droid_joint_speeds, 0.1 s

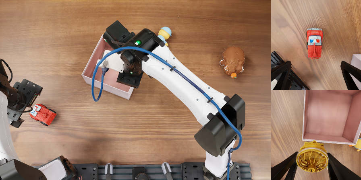R joints 43 114 110 -76 0 -31, 306 32 185, 11 11 -99, 95 -29 8, 51. L joints 27 79 65 -71 -1 -36, 214 359 156, 6 3 -100, 90 -44 4, 92. Camera 29 25 884, 31 -1 -95, -1 -100 1

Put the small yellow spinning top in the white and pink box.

[-0.08, 0.47, 0.55, 0.00, -0.04, 0.06, 0.89, 0.00, 0.00, 0.00, 0.00, 0.00, 0.00, 0.06]
